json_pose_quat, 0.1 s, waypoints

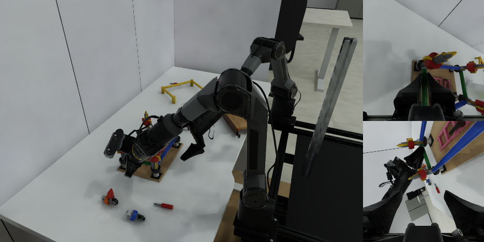R 252 234 115, 40 84 -36, -34 -23 -91, 99. L 390 289 59, 57 -37 -73, 5 -88 48, 12. Camera -31 842 643, 34 -77 -55, -91 -41 0
{"right": {"position": [0.252, 0.234, 0.115], "rotation": [0.562, -0.781, 0.264, -0.065], "gripper": 0.099}, "left": {"position": [0.390, 0.289, 0.059], "rotation": [0.230, 0.926, 0.096, 0.284], "gripper": 0.012}}

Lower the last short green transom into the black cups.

{"right": {"rotation": [0.561, -0.782, 0.262, -0.064], "gripper": 0.100}, "left": {"position": [0.394, 0.305, 0.066], "rotation": [0.221, 0.925, 0.086, 0.296], "gripper": 0.000}}
